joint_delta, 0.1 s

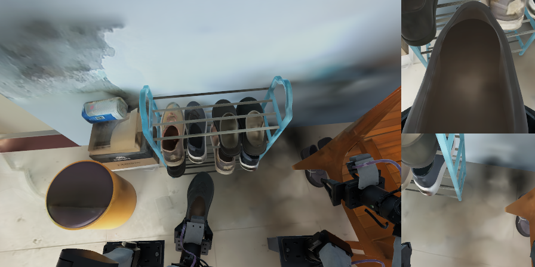R joints -34 47 54 -67 -30 -40, 199 -344 663, 64 16 -75, 24 -97 0, 89. L joints -101 88 37 -42 -52 -93, 93 88 505, 78 -11 -62, -15 -99 -1, 69. Camera 78 56 1276, 42 0 -91, -3 -100 -2

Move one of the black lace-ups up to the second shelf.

R498500498504503501501 L501510503508493494459
